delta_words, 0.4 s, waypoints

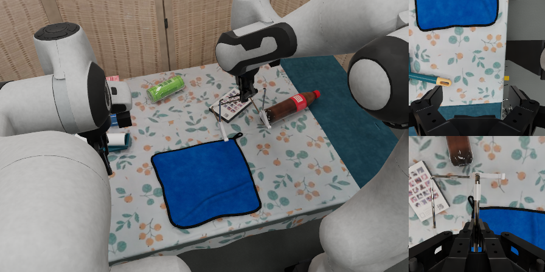R 120 755 757, 4 100 -1, 31 -2 -95, 4. L -223 655 464, 2 100 -2, 25 -3 -97, 85. Camera 954, 0 78 62, 100 0 0

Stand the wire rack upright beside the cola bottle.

R right 149 down 4 near 75 cw 1 tipleft 2 close 4
